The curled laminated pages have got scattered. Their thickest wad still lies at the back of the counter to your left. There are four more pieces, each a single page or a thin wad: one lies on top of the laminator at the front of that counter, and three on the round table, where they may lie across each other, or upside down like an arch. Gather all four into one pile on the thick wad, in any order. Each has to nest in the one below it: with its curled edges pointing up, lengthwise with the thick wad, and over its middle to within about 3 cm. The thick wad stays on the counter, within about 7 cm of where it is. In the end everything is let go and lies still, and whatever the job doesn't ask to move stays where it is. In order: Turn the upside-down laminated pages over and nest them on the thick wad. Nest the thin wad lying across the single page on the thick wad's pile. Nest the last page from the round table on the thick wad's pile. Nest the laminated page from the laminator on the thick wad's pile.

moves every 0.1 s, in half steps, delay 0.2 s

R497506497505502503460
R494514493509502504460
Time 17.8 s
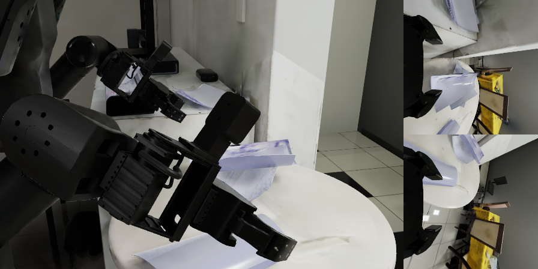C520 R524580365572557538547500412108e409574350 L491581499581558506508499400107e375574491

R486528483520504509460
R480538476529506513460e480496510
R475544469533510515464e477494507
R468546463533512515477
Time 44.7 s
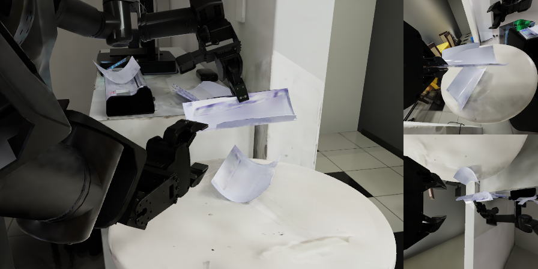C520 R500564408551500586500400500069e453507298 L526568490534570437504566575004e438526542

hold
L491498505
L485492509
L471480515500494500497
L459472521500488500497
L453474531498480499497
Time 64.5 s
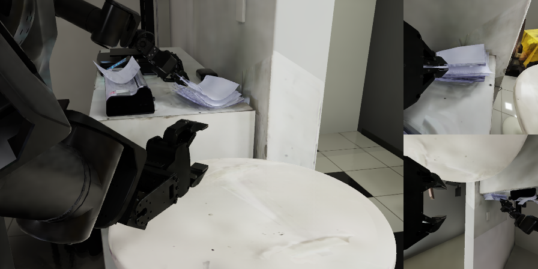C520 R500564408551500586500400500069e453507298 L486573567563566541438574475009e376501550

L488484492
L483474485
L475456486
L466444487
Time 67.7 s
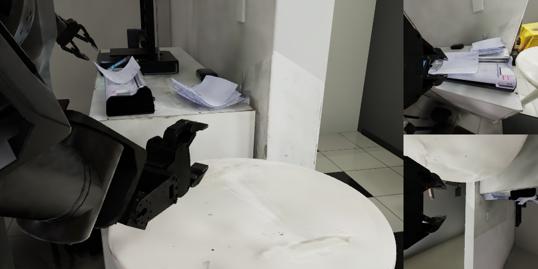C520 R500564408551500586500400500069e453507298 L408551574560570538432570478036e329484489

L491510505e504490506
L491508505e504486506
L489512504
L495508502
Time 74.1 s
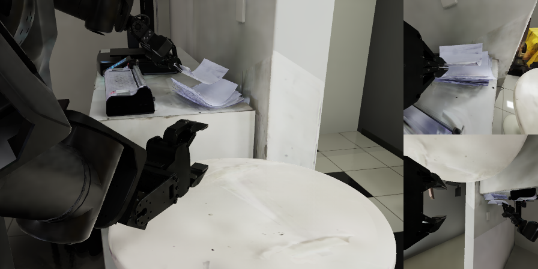C520 R500564408551500586500400500069e453507298 L482563568559569543436572473003e371497548

L525524498
L513516501
L505516503
L505518504
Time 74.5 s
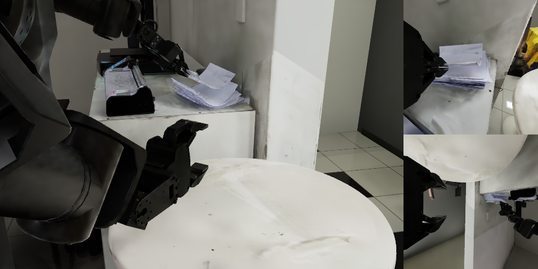C520 R500564408551500586500400500069e453507298 L486566567559569543436572472003e377500550

L503520503
L501516503
L501516503
L501514503
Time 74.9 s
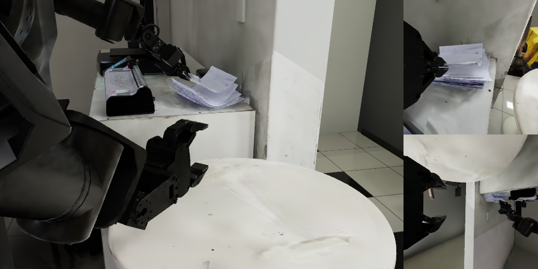C520 R500564408551500586500400500069e453507298 L488569567559568543437572472003e379501551

L499514502
L498514504
L498510504
L498506504
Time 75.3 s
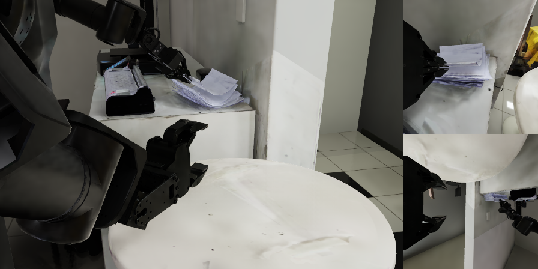C520 R500564408551500586500400500069e453507298 L488572567559568543437572472003e380502552

L499502502
hold
hold
L500502500500500500514
L498502499500500500514
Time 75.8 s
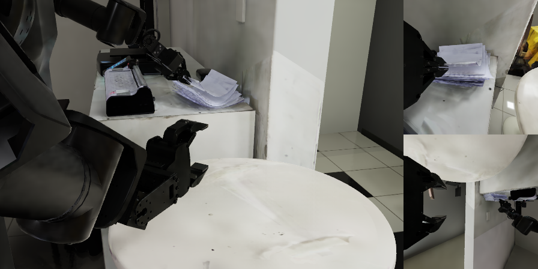C520 R500564408551500586500400500069e453507298 L488572567559568543437572472003e380502552

L498498499500500500510
L496496498
L490484493
L484472488
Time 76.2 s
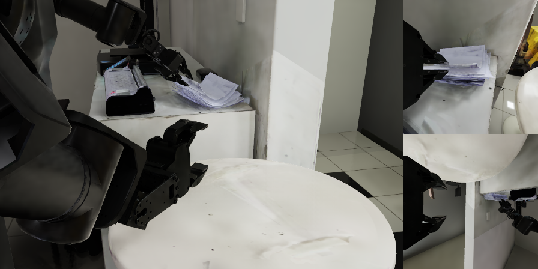C520 R500564408551500586500400500069e453507298 L487573567558569543436572472015e380502551

L479448484
L474432479
L478418481502500496540
L482414483502500496540
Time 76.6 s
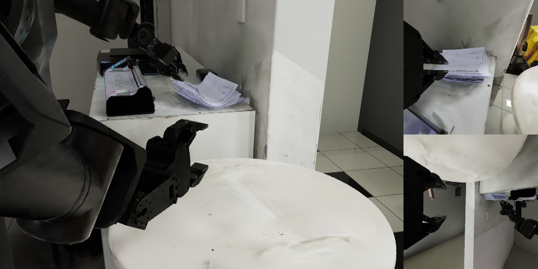C520 R500564408551500586500400500069e453507298 L484568565558570543436571471015e376500550

L488430488501500498540
L493446492503500499524
L497470497503500499512
L503486499
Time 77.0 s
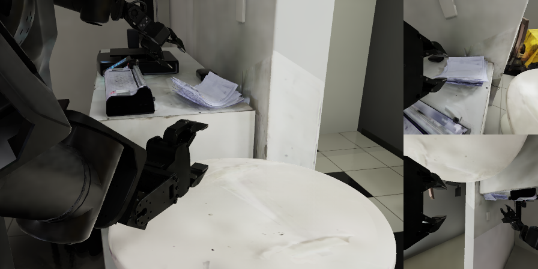C520 R500564408551500586500400500069e453507298 L479553561558569543436571471057e368496546

L502496501
hold
hold
hold
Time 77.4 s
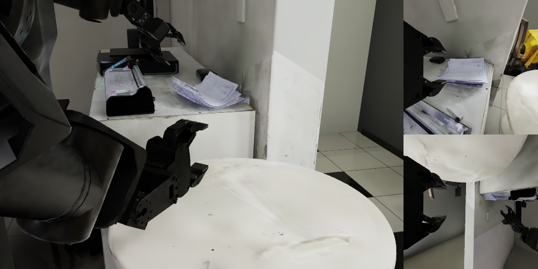C520 R500564408551500586500400500069e453507298 L479550561558569544436572472069e368495546

hold
hold
hold
hold
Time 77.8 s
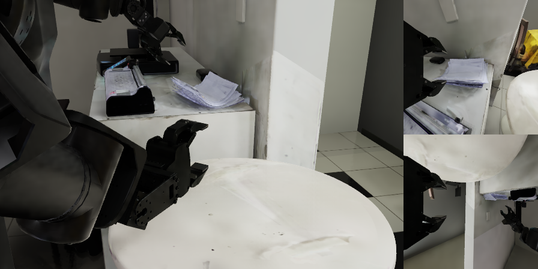C520 R500564408551500586500400500069e453507298 L479550561558569544436572472069e368495546

hold
hold
hold
hold
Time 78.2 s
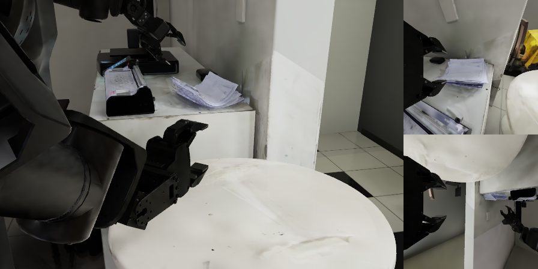C520 R500564408551500586500400500069e453507298 L479550561558569544436572472069e368495546

hold
hold
hold
hold
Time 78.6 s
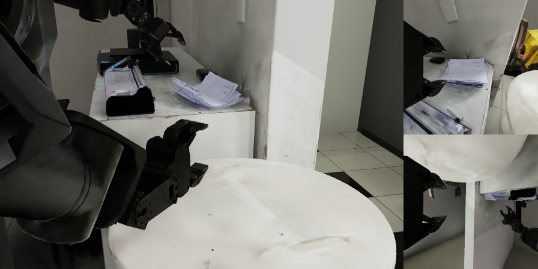C520 R500564408551500586500400500069e453507298 L479550561558569544436572472069e368495546

done
